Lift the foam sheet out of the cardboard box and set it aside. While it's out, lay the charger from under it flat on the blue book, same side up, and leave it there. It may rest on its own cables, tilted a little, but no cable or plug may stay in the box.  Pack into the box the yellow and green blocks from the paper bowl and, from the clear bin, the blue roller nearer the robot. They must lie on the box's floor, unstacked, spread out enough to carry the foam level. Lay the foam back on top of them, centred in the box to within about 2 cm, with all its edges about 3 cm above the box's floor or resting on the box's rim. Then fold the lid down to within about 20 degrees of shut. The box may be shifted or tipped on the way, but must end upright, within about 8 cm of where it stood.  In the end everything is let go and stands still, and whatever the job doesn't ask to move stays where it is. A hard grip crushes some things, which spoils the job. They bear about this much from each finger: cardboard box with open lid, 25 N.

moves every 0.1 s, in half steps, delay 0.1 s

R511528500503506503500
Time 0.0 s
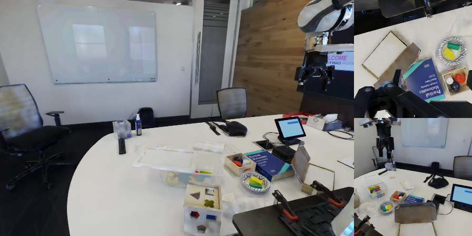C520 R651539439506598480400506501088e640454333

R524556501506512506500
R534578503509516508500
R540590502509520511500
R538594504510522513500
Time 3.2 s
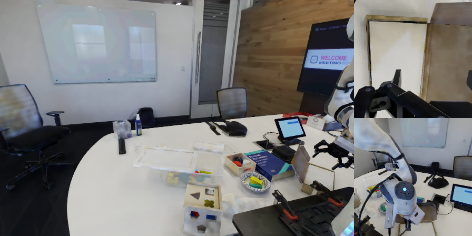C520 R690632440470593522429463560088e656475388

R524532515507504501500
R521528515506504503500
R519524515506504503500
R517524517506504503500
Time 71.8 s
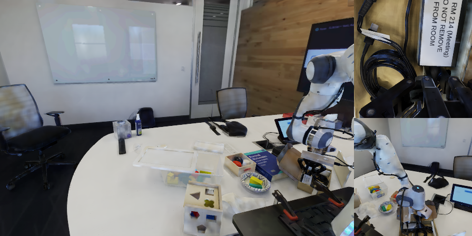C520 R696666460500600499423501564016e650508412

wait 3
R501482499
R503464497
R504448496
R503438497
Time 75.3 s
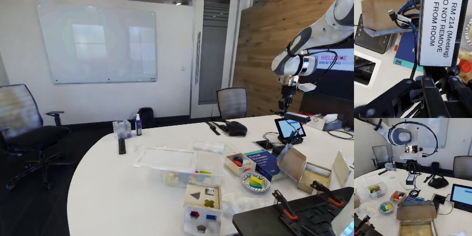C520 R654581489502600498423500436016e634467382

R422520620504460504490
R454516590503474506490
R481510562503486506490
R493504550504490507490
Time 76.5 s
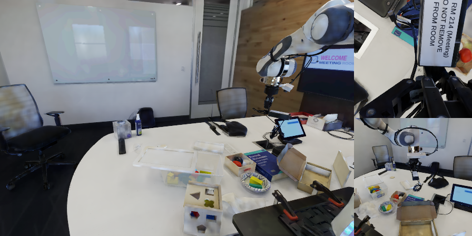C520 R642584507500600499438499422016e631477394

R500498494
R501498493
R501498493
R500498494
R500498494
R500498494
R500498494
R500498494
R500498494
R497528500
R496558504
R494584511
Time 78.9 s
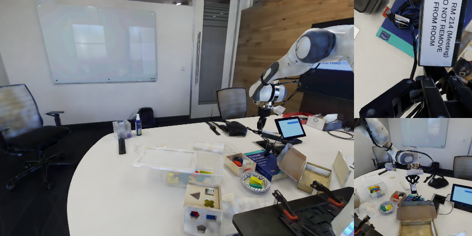C520 R637622504499600497438497421016e629492406

R483592489506502497490
R484586487506502497490
R483592486504502499490
R483594486506502497490
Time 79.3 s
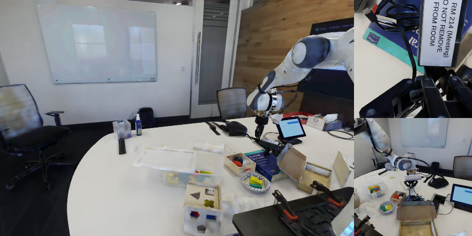C520 R634633501499600497439497421016e629497408

R484590487506502497490
R489568494506504497490
R494558500506504497490
R496550504506504497490
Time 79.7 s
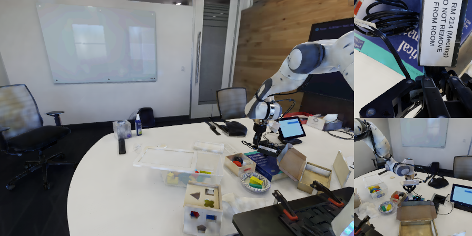C520 R632643498499600497439497421016e628501411

R497540509507504499490
R499544510507502499490
R499544510506502497490
R500544511
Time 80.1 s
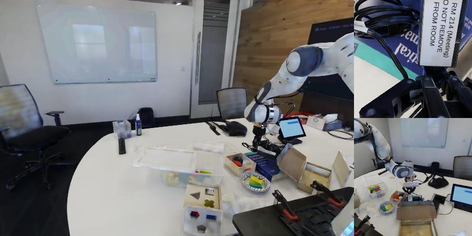C520 R632647497499600497439498421016e628503412

R500536514
R500534517506502500490
R500534520506502500490
R500536520506502500490
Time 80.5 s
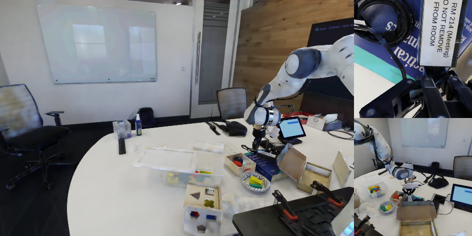C520 R631650496499600497439497421016e627505412

R502538521507502499490
R500536520507502499490
R500530520506502497490
R500524520504502499490
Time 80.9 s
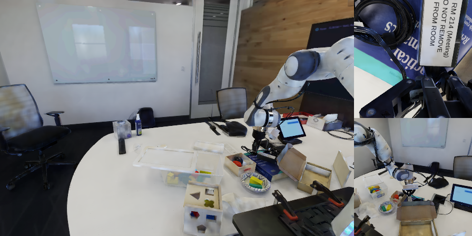C520 R632653496499600497439497421016e628507413

R500520520504502499515
R500518520504502499515
R500518517504502499515
R502518513504502499506
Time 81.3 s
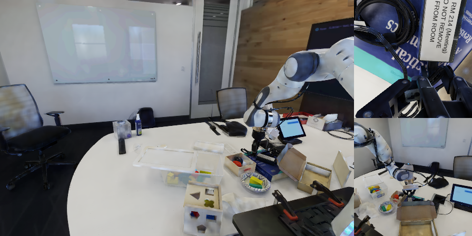C520 R631653498499600498439498421031e628508414

R501518507
R501514504
R501506501
hold
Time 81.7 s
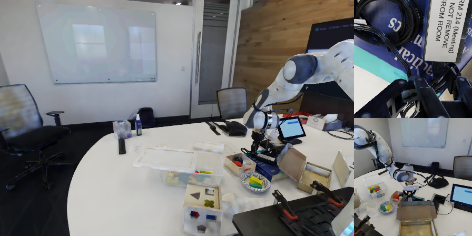C520 R632656499500600499438499421031e627510414

R500496500
R499496499
R500496497
R500496497
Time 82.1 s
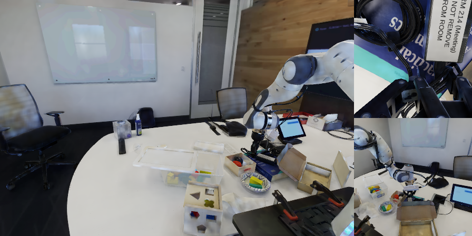C520 R632655500500600500438500422031e627510414

R500496497
R500496497
R500496497
R500496497
R500496497
R500496497
R500496497
R500496497
R500496497
R499498496
R500498494
R500500494
R500452494
R500406494
R491372472500502500511
R487354445497502500511
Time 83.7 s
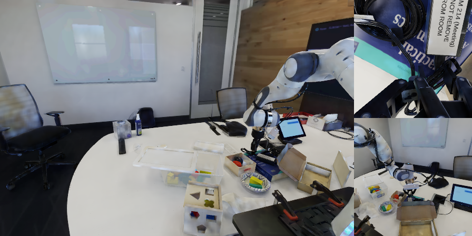C520 R631647501499600502438501422035e627504411

R475382397494506497507
R468416359494508497500
R462460333493508496500
R460490329496508496500
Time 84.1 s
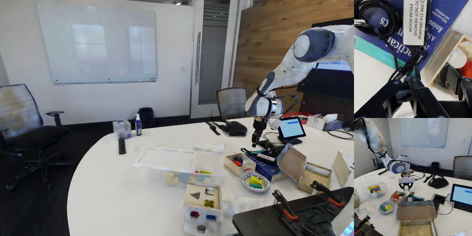C520 R626633490498600500435499424042e626490404

R460520324499510496500
R457540324501512496500
R455560324503512497500
R449572329503512500500
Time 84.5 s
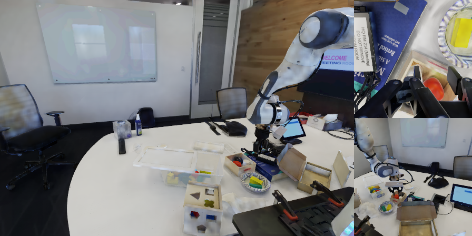C520 R618638461500600498431499428042e622481396

R465550384503508500500
R482526441
R496510487
R499502510
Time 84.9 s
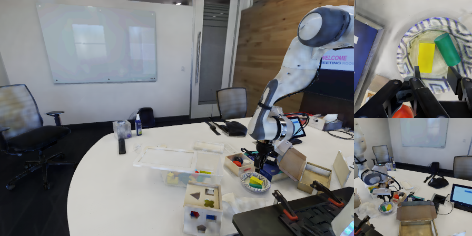C520 R614645445501600498429499430042e619480395

R499502513
R497502511
R497504509
R497504506
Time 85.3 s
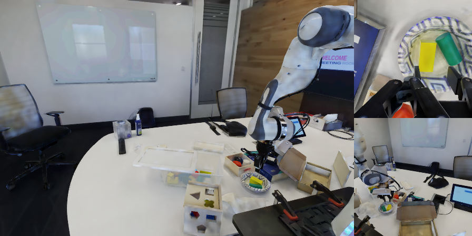C520 R614644446501600500428500430042e619480395

R497504506
R497504503
R497504503
R499506501
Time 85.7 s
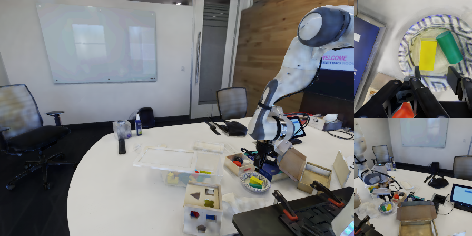C520 R614644446500600500428500430042e619481395

R500506500
R501506499
R501504499
hold
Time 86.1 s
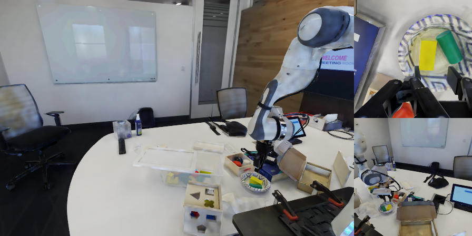C520 R614645446500600500428500430042e619481396

hold
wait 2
R499528501500504500500
R496552501500506500500
R494570503500508500500
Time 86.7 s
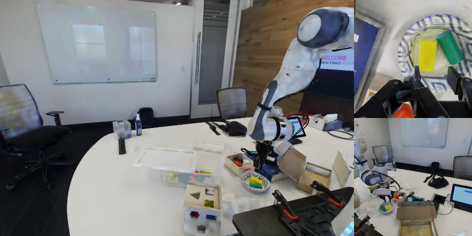C520 R614646446500600500428500431042e619482397

R496574504500508500500
R497568506500508500500
R497554509500506500500
R497542509
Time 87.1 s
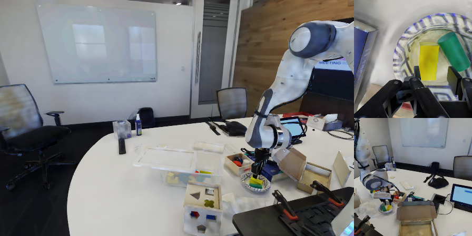C520 R613657446500600499425499434042e619490403

R497528509
R499522507
R500518506
R500518503
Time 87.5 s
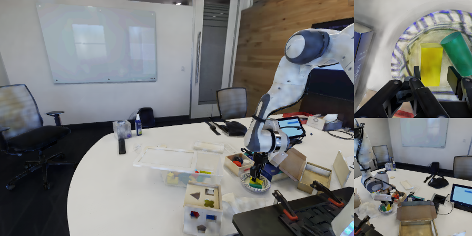C520 R613661446500600499425499434042e618494405

R500520503
R500520503
R501514504
R501510504
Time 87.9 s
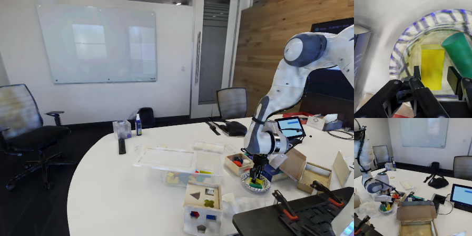C520 R613663446500600499425499434042e618496407

R501504504
hold
R500500503503502500460
R500498503503502500460
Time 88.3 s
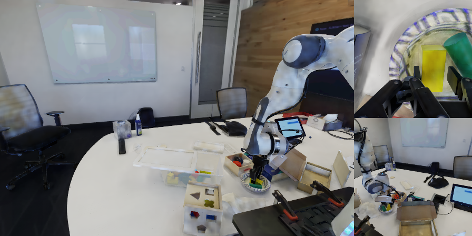C520 R613664447500600499425499434038e618497407

R501500501501500499463
R501500499500500500471
R501500499500500500471
R501500499500500500471
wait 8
R501456499
R503412497
R517366500
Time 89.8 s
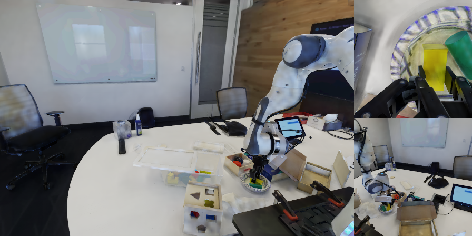C520 R613663447500600500424500435030e619496406

R531330500
R557310497496496499490
R573304494496494499490
R595316492494492497490
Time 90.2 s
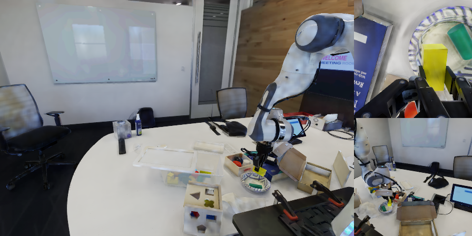C520 R619641452499600502423501436030e623480395

R610330491493490499490
R631370495494490500490
R650406499494490500490
R665444503494490500490
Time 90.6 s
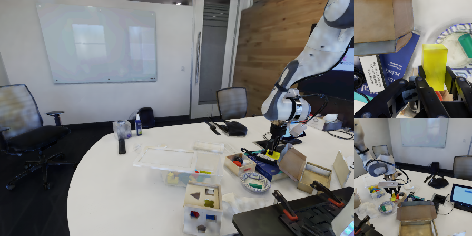C520 R635623455500600502424501435030e630468383

R673470510493488499490
R671484520494488500490
R669490531494488500490
R664512535494488500490
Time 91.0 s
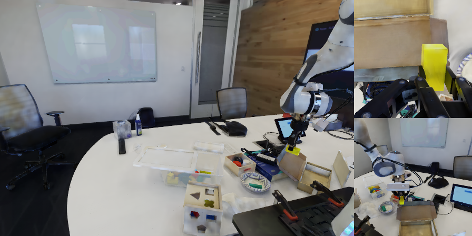C520 R661618457500600503425502433030e640467381

R660534540493490501490
R639568538493490501490
R622592538493490501490
R599616539494490503490
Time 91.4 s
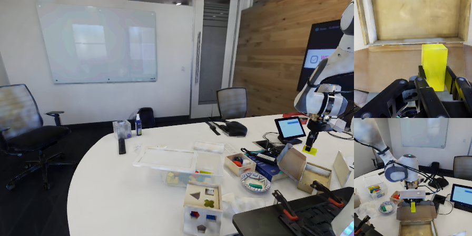C520 R689623460501600502427502431030e650475389

R587628540496490504490
R584634543497492503490
R588634544499492501490
R564596540501494501490
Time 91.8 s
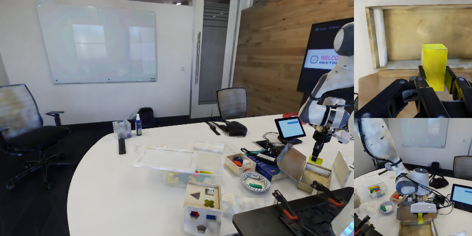C520 R701642462500600499429499430030e659488399

R537556536503494500490
R516518532503494500490
R503496531503494500490
R500486525503494500490
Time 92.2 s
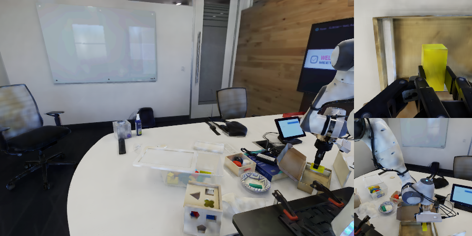C520 R706651464500600499429499430030e664498403

R500486520
R500490511
R499494504
R496496499
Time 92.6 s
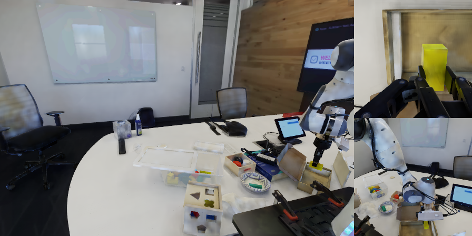C520 R707650467501600501430501428030e664498403

R496498496
R496498496
R499498496
R500496497
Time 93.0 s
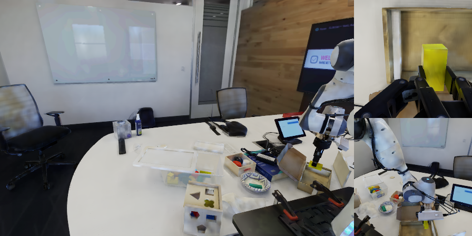C520 R706650467500600500431500428030e663498404

R501496496
R503496497
R503496497
R503496497
hold
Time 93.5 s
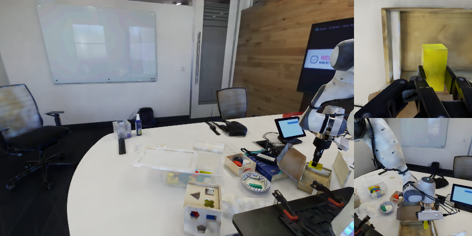C520 R706649467500600500431500428030e663498404

hold
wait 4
R500524500
R503542500
R506556503
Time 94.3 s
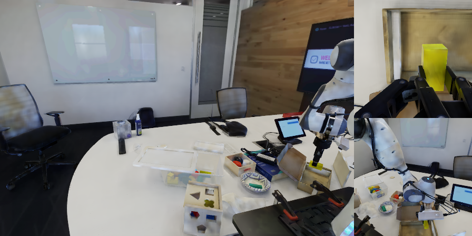C520 R706650466500600499431500428030e663498404

R507562507
R511562514
R513552518
R511546520
